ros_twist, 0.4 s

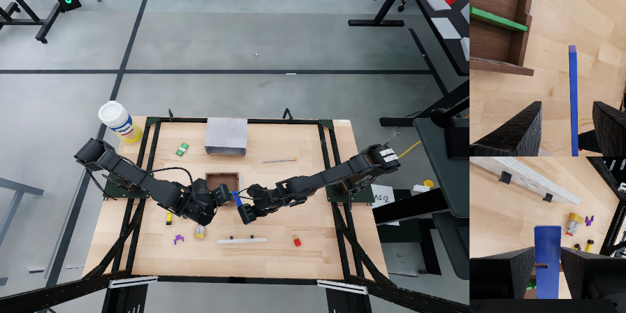R -145 -29 133, -25 61 -75, -33 68 66, 27. L -92 60 167, 26 -65 -72, 23 -68 70, 29. Camera -243 14 920, 40 1 -92, 2 -100 0

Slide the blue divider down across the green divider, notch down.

right_twist: {linear: {x: -0.005, y: 0.016, z: 0.010}, angular: {x: 0.07, y: 0.04, z: -0.01}}
right_gripper: {position: 0.000}
left_twist: {linear: {x: -0.004, y: -0.006, z: 0.003}, angular: {x: -0.04, y: 0.02, z: 0.07}}
left_gripper: {position: 0.028}
